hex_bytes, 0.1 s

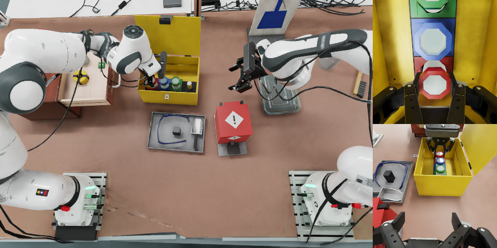R 149 867 496, -70 71 7, 9 0 100, 88. L -217 982 563, 1 100 0, -9 0 -100, 46. Camera 1038, -4 95 32, 100 5 0

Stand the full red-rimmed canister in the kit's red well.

800800800800800800017800800800800800800468
